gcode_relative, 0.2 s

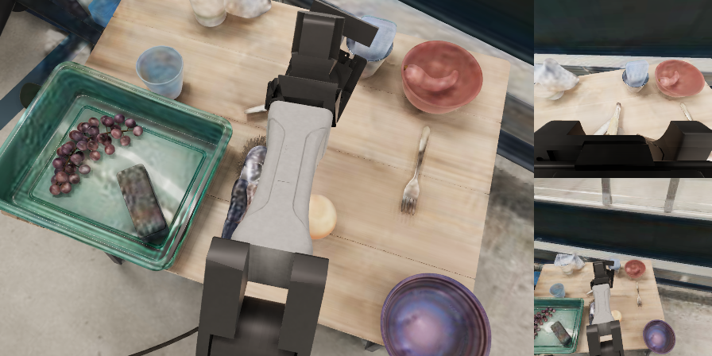R 569 56 109, 72 -3 -69, -14 -99 -10, 51. Camera 148 1 756, 37 12 -92, 31 -95 0

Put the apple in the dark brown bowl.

G91 G1 X-55.2 Y-12.9 Z11.1 A-1.6 B5.2 C2.6 S62.3
